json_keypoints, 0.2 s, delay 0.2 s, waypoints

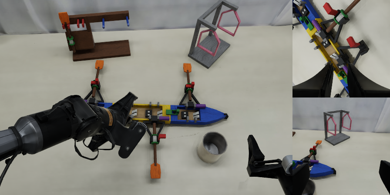R 181 -299 205, 97 1 -23, 3 -100 8, 100. L 257 51 140, 38 -30 -88, -62 62 -48, 23. Camera -12 7 713, 52 -2 -85, -2 -100 2
{"right": {"points": [64.0, -300.5, 232.7, 178.9, -239.7, 200.0, 182.4, -359.1, 209.8]}, "left": {"points": [212.1, 87.0, 245.2, 243.9, 64.3, 129.8, 270.4, 38.0, 150.1]}}

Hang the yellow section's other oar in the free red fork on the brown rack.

{"right": {"points": [64.0, -300.5, 232.8, 179.0, -239.8, 200.1, 182.5, -359.1, 210.0]}, "left": {"points": [199.2, 63.7, 235.1, 227.7, 52.3, 117.0, 249.4, 17.9, 133.8]}}
